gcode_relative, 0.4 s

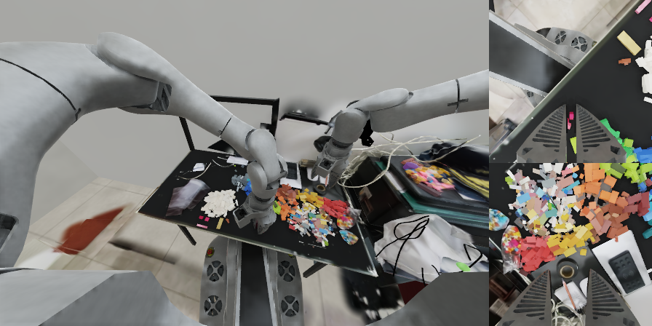R 311 -326 109, 15 -15 -98, 72 69 0, 70. L 133 -25 20, 0 0 -100, 86 51 0, 15. Base. Camera -107 25 597, 75 1 -67, 0 -100 -1

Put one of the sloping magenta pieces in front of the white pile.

T1 G91 G1 X0.0 Y0.0 Z0.0 A0.0 B0.0 C0.0 S71.3
T2 G91 G1 X1.3 Y-5.6 Z-2.0 A0.0 B0.1 C-0.1 S9.1
